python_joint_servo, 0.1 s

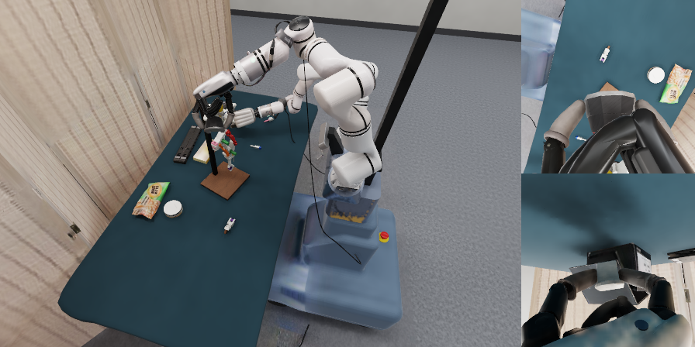R joints 48 -91 -12 -48 -72 60 -49, 539 -336 68, 61 -47 -63, 62 79 1, 22, tips 14 95 117, 4 119 150, -8 77 94, -25 82 78, -43 76 77. L joints -141 -28 -2 -83 -93 90 134, 393 237 551, 2 7 -100, 95 30 4, 50, tips 22 90 125, 44 132 144, 34 76 79, 51 74 70, 61 81 51. Camera 133 785 1053, 15 -63 -76, -97 -24 0
right.servo_j([0.835, -1.596, -0.202, -0.839, -1.252, 1.045, -0.858])
right.gripper.move(0.022)
right.move_thumb(0.014, 0.095, 0.117)
right.move_index(0.004, 0.119, 0.150)
right.move_middle(-0.008, 0.077, 0.094)
right.move_ring(-0.025, 0.082, 0.078)
right.move_little(-0.043, 0.076, 0.077)
left.servo_j([-2.457, -0.497, -0.035, -1.448, -1.627, 1.572, 2.337])
left.gripper.move(0.050)
left.move_thumb(0.022, 0.090, 0.125)
left.move_index(0.044, 0.132, 0.144)
left.move_middle(0.034, 0.076, 0.079)
left.move_ring(0.051, 0.074, 0.070)
left.move_little(0.061, 0.081, 0.051)

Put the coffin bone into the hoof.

right.servo_j([0.795, -1.607, -0.123, -0.968, -1.152, 1.107, -0.978])
right.gripper.move(0.000)
left.gripper.move(0.000)
